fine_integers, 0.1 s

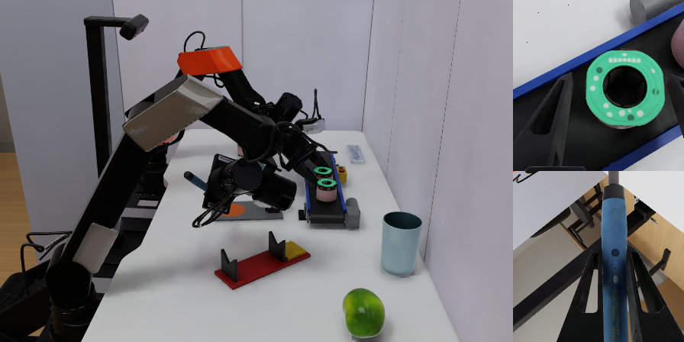R 223 -145 120, -43 74 -51, -18 -62 -76, 15. L 475 61 59, 71 -41 -58, -50 -87 0, 63. Camera 354 -1099 573, -3 92 -40, 100 4 0
22327,-14535,12008,-21616,-407,6020,1456,47457,6079,5939,25072,-6685,13017,6287

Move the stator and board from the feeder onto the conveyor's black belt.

22332,-14534,11990,-21616,-396,6031,0,47079,6329,6198,25113,-6701,12954,6294
